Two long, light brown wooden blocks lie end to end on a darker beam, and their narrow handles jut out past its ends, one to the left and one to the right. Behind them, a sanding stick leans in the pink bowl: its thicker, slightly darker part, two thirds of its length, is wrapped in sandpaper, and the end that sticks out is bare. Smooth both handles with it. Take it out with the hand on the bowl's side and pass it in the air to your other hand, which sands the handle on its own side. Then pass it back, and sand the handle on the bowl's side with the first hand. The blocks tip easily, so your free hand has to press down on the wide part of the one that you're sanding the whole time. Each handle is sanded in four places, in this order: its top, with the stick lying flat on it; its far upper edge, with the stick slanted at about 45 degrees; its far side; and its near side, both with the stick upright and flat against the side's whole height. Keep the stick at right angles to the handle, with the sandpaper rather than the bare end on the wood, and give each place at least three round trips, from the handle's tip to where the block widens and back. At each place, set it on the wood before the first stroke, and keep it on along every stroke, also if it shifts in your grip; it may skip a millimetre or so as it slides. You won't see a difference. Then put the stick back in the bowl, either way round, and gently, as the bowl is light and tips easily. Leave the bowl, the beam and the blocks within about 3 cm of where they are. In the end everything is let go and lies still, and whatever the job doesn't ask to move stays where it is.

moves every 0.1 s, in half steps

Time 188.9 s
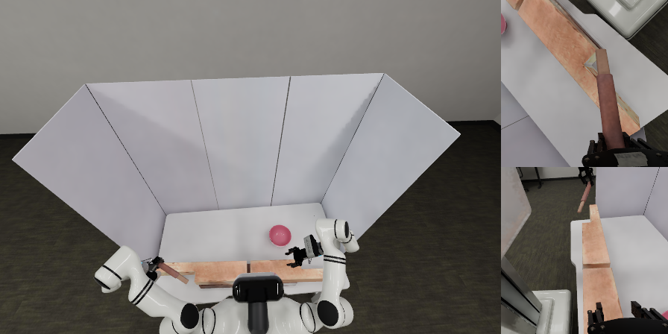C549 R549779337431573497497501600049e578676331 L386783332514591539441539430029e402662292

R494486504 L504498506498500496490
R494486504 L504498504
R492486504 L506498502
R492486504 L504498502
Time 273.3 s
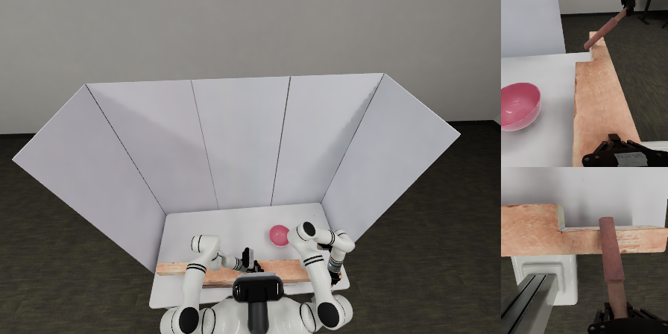C549 R600794310501595467600500504024e552691334 L520817333571570503504500400000e454705328

R530500498 L496504500
R532500500 L496504500
R526500499 L494504500
R524500497 L494504500
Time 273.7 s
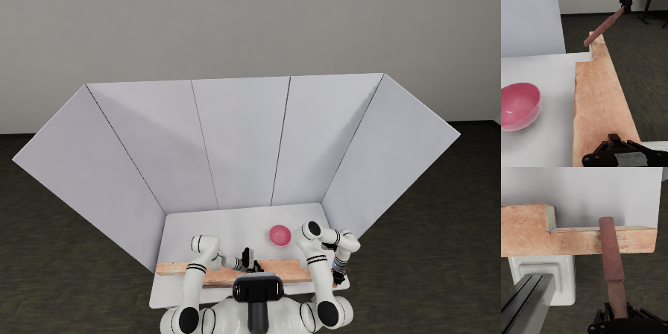C549 R606794310501595467600500504024e558692335 L520817333571570503504500400000e454705328

R526500497 L496504500
R532500498498502500490 L496504500
R532500498 L494504500
R532500498 L494504500
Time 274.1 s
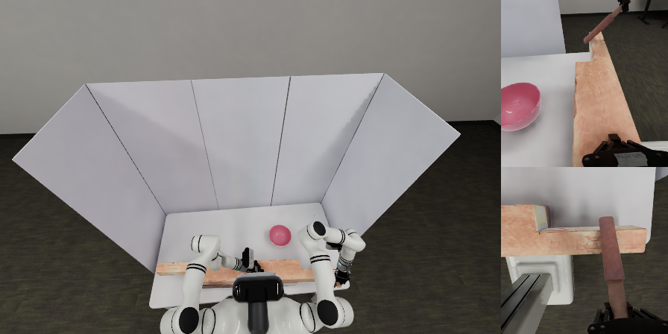C549 R612794310501594467600500504023e563693336 L520817333571570503504500400000e454705328

R530500498 L496504500
R530500498 L496504500
R526500497 L494504500
R524500497 L494504500
